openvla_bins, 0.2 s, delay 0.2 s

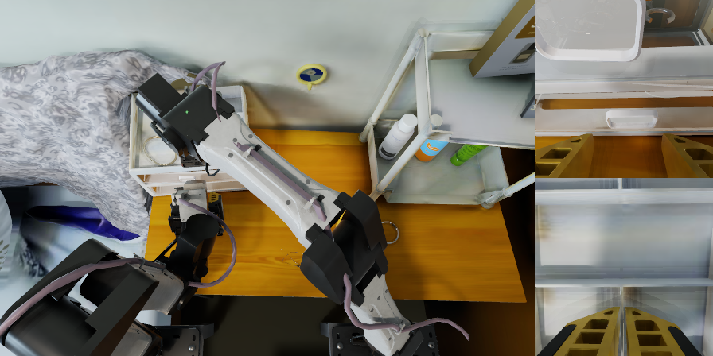R -105 -53 687, -1 4 100, 100 -8 1, 3. L -151 44 779, -8 -66 75, 100 -7 5, 47. Camera 776, 0 -35 -94

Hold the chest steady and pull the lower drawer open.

128 128 128 128 128 128 0 128 128 128 128 128 128 131
